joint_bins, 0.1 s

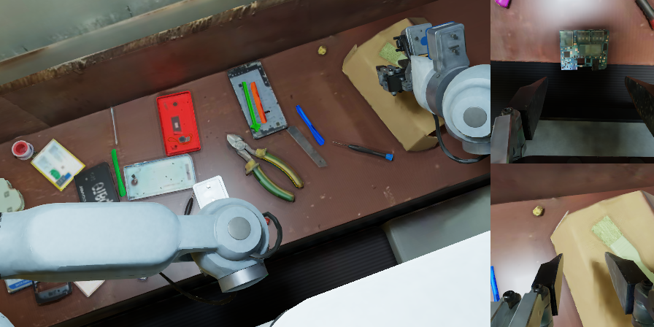R joints -4 9 -67 127 105 -9 49, 400 -311 122, 55 -4 -84, -8 -100 0, 39. L joints -9 -59 86 -127 -149 -16 -72, 191 51 65, 0 0 -100, 2 -100 0, 68. Camera 116 59 1029, 22 -8 -97, -35 -94 0

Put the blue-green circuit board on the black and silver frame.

128 128 128 128 128 128 128 101 131 127 130 135 130 131 132 172
